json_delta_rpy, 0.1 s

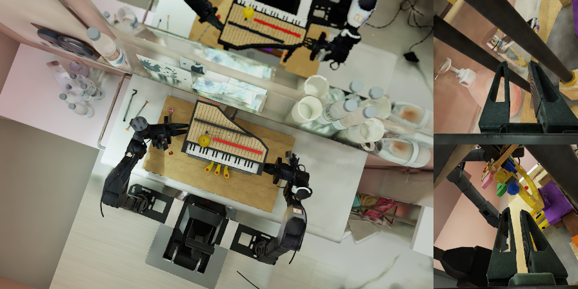R 371 -119 240, -8 100 0, 71 6 -70, 8. L 404 206 222, 44 -90 -8, -65 -26 -71, 19. Camera 329 46 1296, 6 2 -100, 36 -93 0

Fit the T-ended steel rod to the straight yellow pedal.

{"right": {"position": {"x": -0.5, "y": -0.1, "z": -0.6}}, "left": {"position": {"x": 4.1, "y": 3.0, "z": -1.8}, "rotation": {"roll": -1.2, "pitch": 3.4, "yaw": 1.3}, "grip": 0.18}}
